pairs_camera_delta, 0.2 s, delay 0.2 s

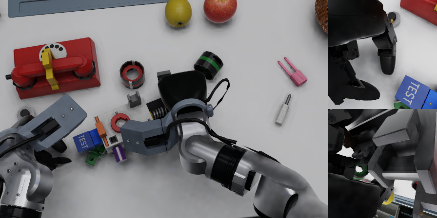R 21 1 806, 5 31 95, -39 -87 31, 81, tips -1 34 130, -3 128 124, -41 42 60. L -188 86 755, 53 52 67, 33 60 -73, 28, tips 5 -65 119, 1 -107 125, -40 -49 61. Camera 776, 0 -34 -94

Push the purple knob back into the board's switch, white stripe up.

R: position x=+0 y=+0 z=+0 rotation rx=+0.0 ry=+0.3 rz=-0.1 grip=-30 thumb thumb_x=+2 thumb_y=+10 thumb_z=+1 index index_x=+2 index_y=-8 index_z=+0 | L: position x=+0 y=+0 z=+0 rotation rx=+0.0 ry=+0.1 rz=-0.1 grip=+6 index index_x=+0 index_y=+1 index_z=+0 middle middle_x=+0 middle_y=+0 middle_z=+0
